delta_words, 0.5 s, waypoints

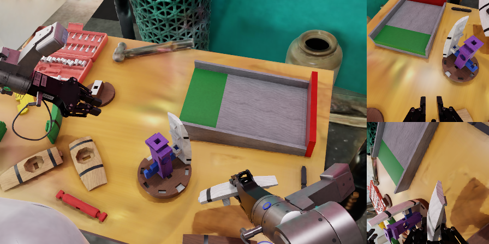R 52 617 329, -28 69 67, 24 72 -65, 19. L -231 576 510, 74 67 7, 9 0 -100, 18. Camera 725, -6 78 62, 100 8 0

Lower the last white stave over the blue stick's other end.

R left 104 up 28 away 11 tipaway 27 ccw 31 tipright 27 close 19 L right 0 tipaway 0 close 1
